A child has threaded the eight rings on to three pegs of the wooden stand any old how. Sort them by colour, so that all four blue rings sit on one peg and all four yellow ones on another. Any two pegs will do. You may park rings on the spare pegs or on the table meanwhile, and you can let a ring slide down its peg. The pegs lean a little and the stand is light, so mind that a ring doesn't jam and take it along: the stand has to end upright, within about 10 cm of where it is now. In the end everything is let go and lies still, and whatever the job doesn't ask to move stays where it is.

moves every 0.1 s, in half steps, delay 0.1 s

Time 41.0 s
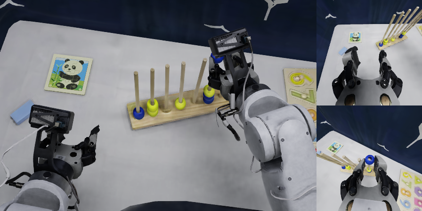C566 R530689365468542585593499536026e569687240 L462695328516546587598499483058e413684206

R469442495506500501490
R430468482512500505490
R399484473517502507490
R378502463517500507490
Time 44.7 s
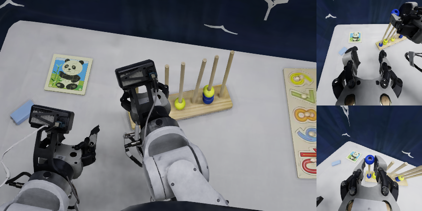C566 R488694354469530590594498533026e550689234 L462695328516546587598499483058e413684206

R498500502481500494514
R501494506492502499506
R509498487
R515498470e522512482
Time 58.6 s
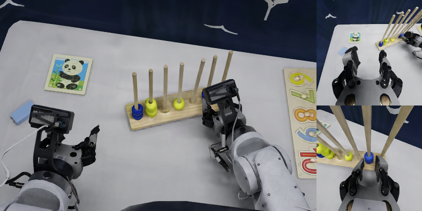C566 R530735362466542584593499538032e572689235 L462695328516546587598499483058e413684206

R493500513
R494502505500498498486
R496500502500498498486
R498500500500500498491
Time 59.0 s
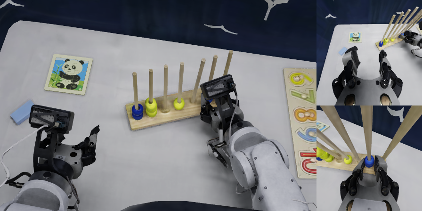C566 R530735363466542584592499538026e571688237 L462695328516546587598499483058e413684206

R498500500500500500493
R498502498500500500493
R498502498500500500493
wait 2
R498486500
R500470502
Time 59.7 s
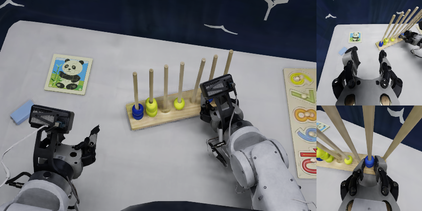C566 R529735363466542584592499538026e571688237 L462695328516546587598499483058e413684206

R501432506
R505404508
R503382508
R503376508
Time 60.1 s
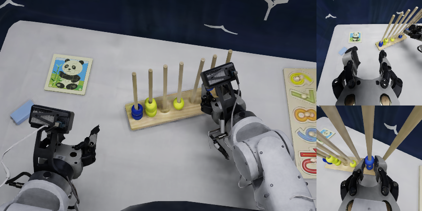C566 R529716364466543584592499538026e573688237 L462695328516546587598499483058e413684206

R503372508
R503368510
R503380510
R503388510
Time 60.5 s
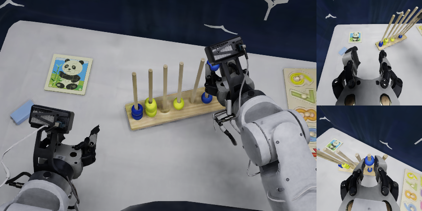C566 R529693365466543584592499538026e574686241 L462695328516546587598499483058e413684206

R486416501
R469436495506500501490
R432468480512500503490
R403486471516502505490
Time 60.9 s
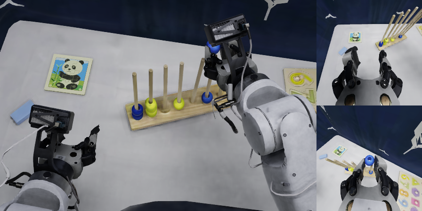C566 R525682365467538586593498536026e571685242 L462695328516546587598499483058e413684206

R378502461517502508490
R376504459519502508490
R380506459519502506490
R384508462517502507490e433512468
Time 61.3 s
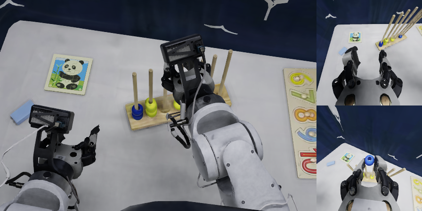C566 R502681358468523592594498533026e561689237 L462695328516546587598499483058e413684206

R409522470511500505490
R434536476504498504490
R469540489
R485534493
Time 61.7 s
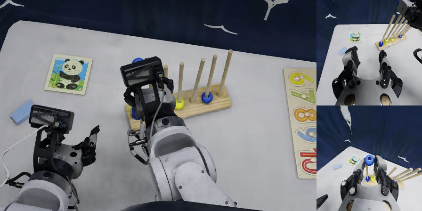C566 R488686354468517593594498533026e553690233 L462695328516546587598499483058e413684206

R498520498
R498510498
hold
hold
